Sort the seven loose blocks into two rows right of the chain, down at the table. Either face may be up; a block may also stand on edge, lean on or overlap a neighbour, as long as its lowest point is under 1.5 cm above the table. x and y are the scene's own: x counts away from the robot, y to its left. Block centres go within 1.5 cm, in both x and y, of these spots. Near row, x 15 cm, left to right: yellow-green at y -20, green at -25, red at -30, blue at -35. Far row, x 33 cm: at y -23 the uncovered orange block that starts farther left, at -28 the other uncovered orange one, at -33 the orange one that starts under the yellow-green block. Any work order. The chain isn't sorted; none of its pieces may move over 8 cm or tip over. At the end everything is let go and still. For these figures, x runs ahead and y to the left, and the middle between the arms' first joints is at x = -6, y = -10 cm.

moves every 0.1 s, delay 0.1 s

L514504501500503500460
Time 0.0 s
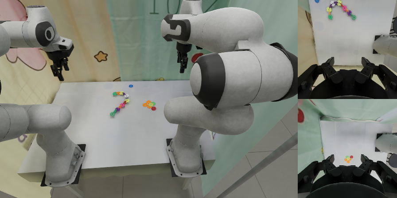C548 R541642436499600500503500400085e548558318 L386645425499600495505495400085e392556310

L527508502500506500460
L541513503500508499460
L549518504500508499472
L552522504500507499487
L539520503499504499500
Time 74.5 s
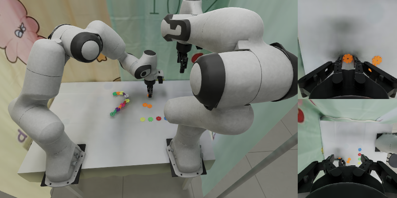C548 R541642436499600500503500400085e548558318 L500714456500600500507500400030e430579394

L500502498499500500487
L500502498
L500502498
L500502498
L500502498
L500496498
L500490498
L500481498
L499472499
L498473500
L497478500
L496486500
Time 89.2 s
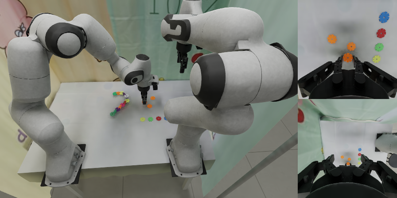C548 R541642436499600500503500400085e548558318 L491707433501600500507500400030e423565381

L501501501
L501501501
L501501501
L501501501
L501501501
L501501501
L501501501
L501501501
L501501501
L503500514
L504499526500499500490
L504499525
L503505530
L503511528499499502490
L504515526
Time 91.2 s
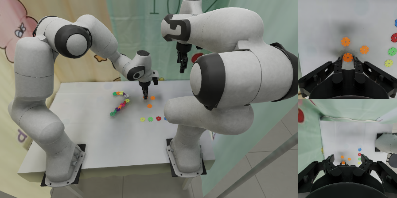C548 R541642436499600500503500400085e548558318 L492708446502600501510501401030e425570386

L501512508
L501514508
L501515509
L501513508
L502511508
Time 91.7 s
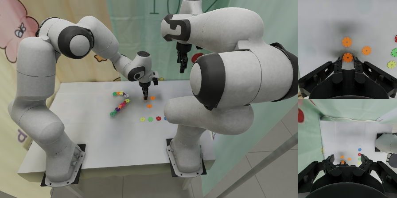C548 R541642436499600500503500400085e548558318 L492711447501600500511500401030e426571388

L502508507
L502506507
L502505507
L502505506
L502505505
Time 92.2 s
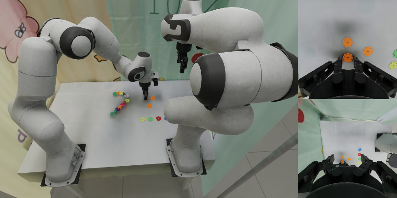C548 R541642436499600500503500400085e548558318 L492712448501600500511500401030e426572389

L501504504500501501514
L500503502500501501513
L499501501500501501513
L499499500500500501506
L499498499
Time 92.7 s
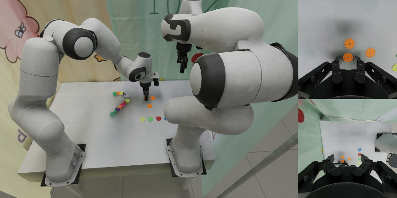C548 R541642436499600500503500400085e548558318 L493713449501600500511500401043e427574390

L499497499
L499498499
L498498499
L498498499
L498498499
L499498499
L499498499
L499498499
L499498499
L499498499
L499498499
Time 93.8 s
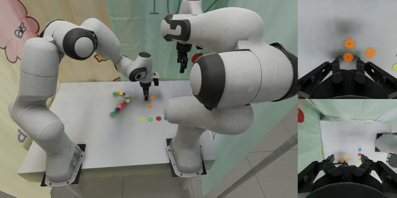C548 R541642436499600500503500400085e548558318 L493713449500600500511500401042e427574390

L499498499
L499498499
L499498499
L499498499
L499499498
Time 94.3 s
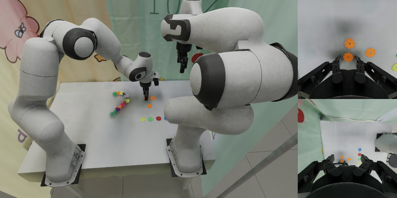C548 R541642436499600500503500400085e548558318 L493713449500600500511500401042e427574390

L499500498
L499500498
hold
hold
hold
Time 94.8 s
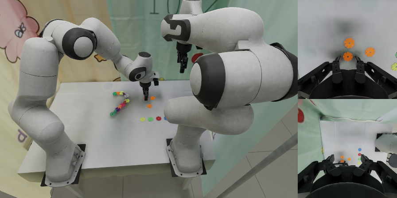C548 R541642436499600500503500400085e548558318 L492713449500600500511500401042e427573389

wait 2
L503492494
L506484488
L511482475500499500500
L514482465
L514486462500498500500
L512496465
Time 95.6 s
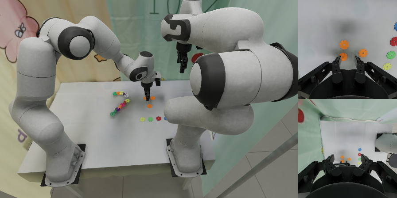C548 R541642436499600500503500400085e548558318 L496708443500600501512501401042e427571386

L508504472
L506509480
L505510487
L505510491500499499500
L506510495
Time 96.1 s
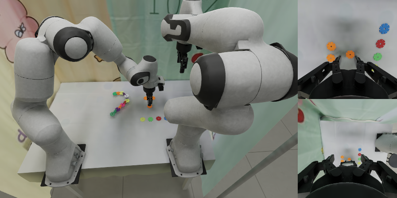C548 R541642436499600500503500400085e548558318 L498708432499600500513500401042e428568381

L506511498
L506513499500499498500
L506515500
L506516501
L507515502
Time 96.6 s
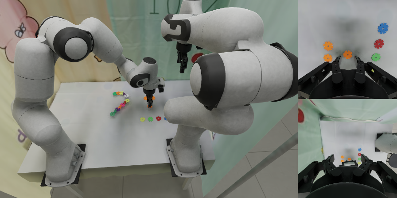C548 R541642436499600500503500400085e548558318 L498710430499600500514500401042e428568381

L507514503
L508513503
L508512504
L508512504
L508512504
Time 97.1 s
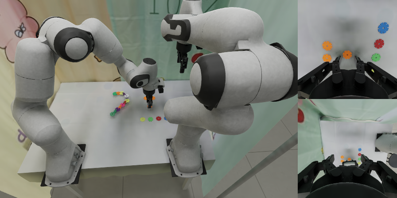C548 R541642436499600500503500400085e548558318 L498711430499600500514500401042e429569381

L507511504
L506508504
L505504504
L504500503
L502498502
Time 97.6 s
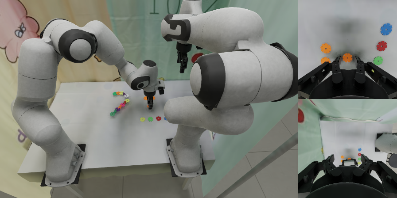C548 R541642436499600500503500400085e548558318 L500714431500600500514500401042e430571383

L500497501
L498497499
L498498499
L497498498
L497498498
L497498498
L497498498
L497498498
L497498498
L497498498
L498498499
L498498499
L498498499
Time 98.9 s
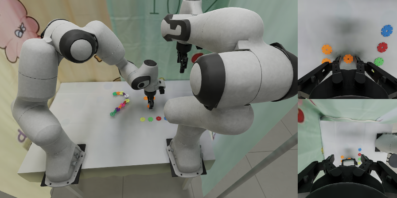C548 R541642436499600500503500400085e548558318 L500714431500600500514500401042e431571383

L499498499
L500501500
L501503501
L502506501
L502508502
L503509502
L504511503
L505512504
L506514505
L507515505
L508517506
L509518507
L510518508
L500500500
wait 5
L501500501500500500475
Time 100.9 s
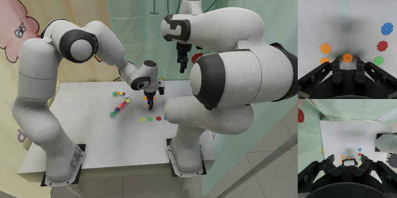C548 R541642436499600500503500400085e548558318 L499714430500600500514500401042e431571383

L501500501500500500475
L501500501500500500475
L501502498500500500487
L501502498500500500487
L501502499500500500487
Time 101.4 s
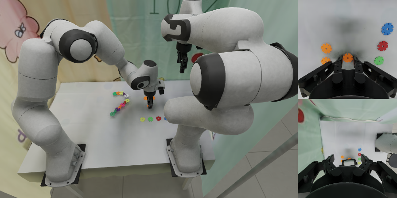C548 R541642436499600500503500400085e548558318 L499714431500600500514500401030e430571383

L501502500
L501502501
L501502501
L501502501
L501496501
L501490501
L501481501
L501472501
L500474500
L498479498
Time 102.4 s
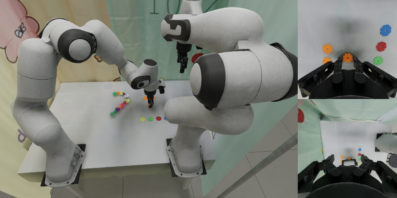C548 R541642436499600500503500400085e548558318 L500711431500600501514501401030e430570382

L498486496
L497492495
L497495494
L497496494
L498495495
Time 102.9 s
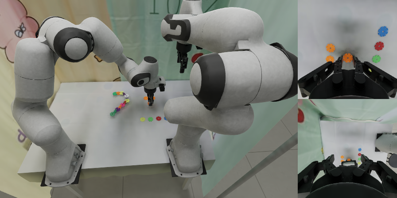C548 R541642436499600500503500400085e548558318 L500708432500600501514501401030e429568381

L499495496
L500496498
L499497500
hold
L499501502
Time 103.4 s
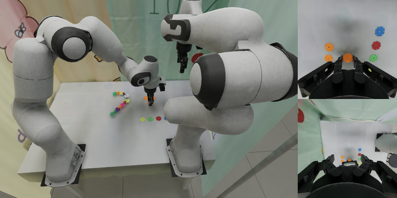C548 R541642436499600500503500400085e548558318 L500707430500600500515500401030e428567380

L499502502
L500502501
hold
L502501500
L502501500
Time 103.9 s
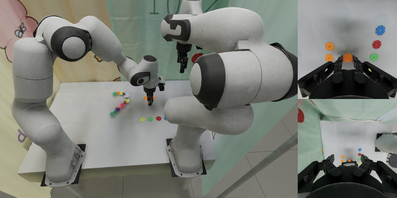C548 R541642436499600500503500400085e548558318 L499707431500600500514500401030e428568380

L502501500
L501501501
L501501501
L501501501
L501501501
L501501501
L501501501
L501501501
L510500510
L518499520
L528500530
L534503538
L536508540
L527511531
L524515527
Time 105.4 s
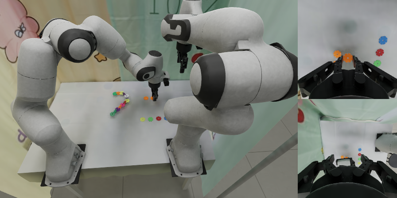C548 R541642436499600500503500400085e548558318 L509704440501600500514500401030e431572384

L520516524
L519515522
L517512521
L515511519
L511508515
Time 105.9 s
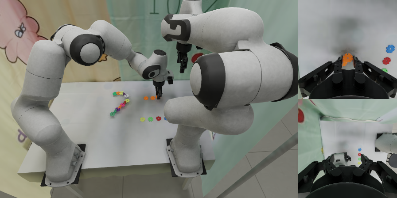C548 R541642436499600500503500400085e548558318 L514708446501600500514499401030e435578388

L509509512
L507510510
L506512509
L505513509
L505514509
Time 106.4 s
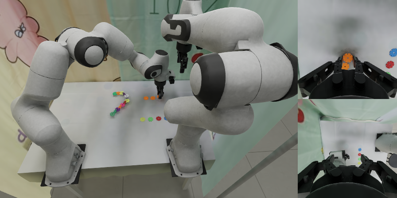C548 R541642436499600500503500400085e548558318 L516710448501600499515499401030e437582390

L505511508
L505508507
L504506507
L503504506
L502503505
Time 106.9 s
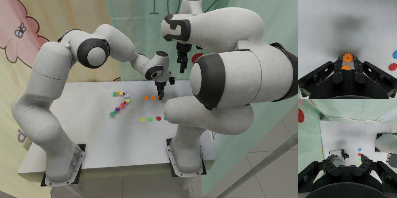C548 R541642436499600500503500400085e548558318 L517712449501600499515499401030e438584391

L502503503
L501502502
L500501501500500500514
L499500501500500500513
L498499501500500500513
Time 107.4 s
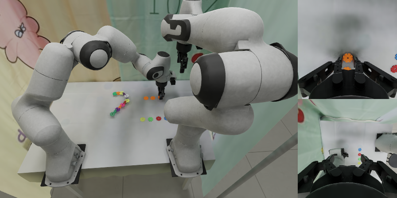C548 R541642436499600500503500400085e548558318 L518713450500600499514499401033e439585391

L498499500500500500506
L498499500
L498499500
L498499500
L498499500
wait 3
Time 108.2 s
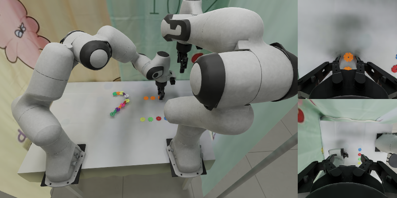C548 R541642436499600500503500400085e548558318 L518713451500600500514500401042e439585392

L500499498
L500499498
L500499498
L500499498
L500499498
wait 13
L497486498
L494473496
L483458486500500500540
L472447477500500500540
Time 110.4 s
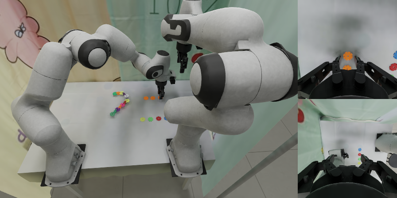C548 R541642436499600500503500400085e548558318 L517709450500600500514500401043e436581389

L459447465500500500540
L450450457500500500531
L450461457499499500519
L457472462499499499507
L467481469
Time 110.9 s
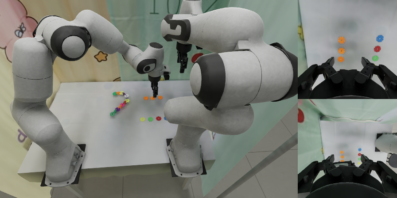C548 R541642436499600500503500400085e548558318 L502692438497600501512501401085e425566379

L478487477499498497500
L488492484499498496500
L493494488499499496500
L496495491498499496500
L498495492498499496500
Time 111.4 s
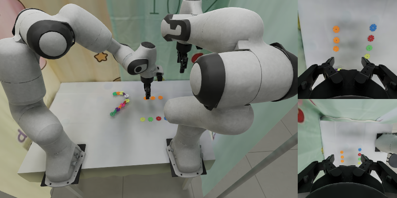C548 R541642436499600500503500400085e548558318 L494688432497600502513502401085e418559371

L499494493498499496500
L499494494499499496500
L499493494499499496500
L499493494499499496500
L501494495499499496500
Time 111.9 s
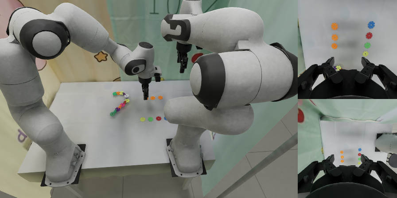C548 R541642436499600500503500400085e548558318 L491687429496600501513502401085e416557369

L503495497499499496500
L505497499498499495500
L507498500498499495500
L507499500498499496500
L507499501499500496500
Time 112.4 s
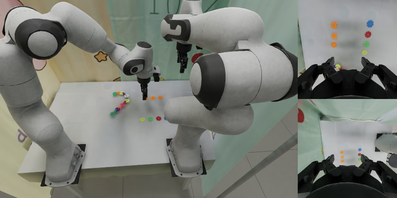C548 R541642436499600500503500400085e548558318 L490686428497600501514501401085e415556367

L506499501499500497500
L504499501
L502500500
hold
hold
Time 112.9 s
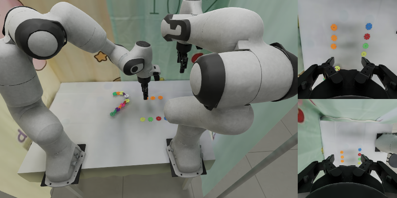C548 R541642436499600500503500400085e548558318 L491685428500600500514500401085e415556367

hold
hold
hold
hold
hold
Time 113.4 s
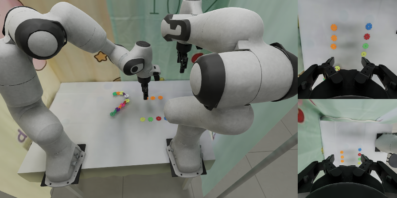C548 R541642436499600500503500400085e548558318 L492685428500600500514500401085e415556367

hold
hold
hold
hold
hold
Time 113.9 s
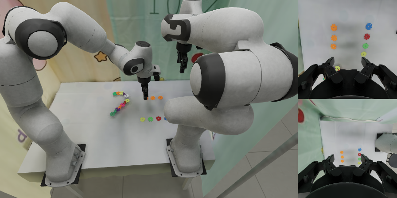C548 R541642436499600500503500400085e548558318 L492685428500600500514500401085e415556367

hold
hold
hold
hold
hold
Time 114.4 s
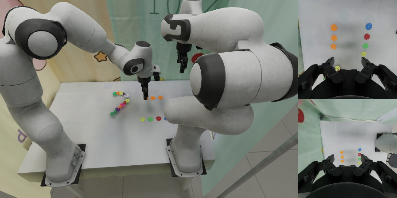C548 R541642436499600500503500400085e548558318 L492685428500600500514500401085e415556367

done
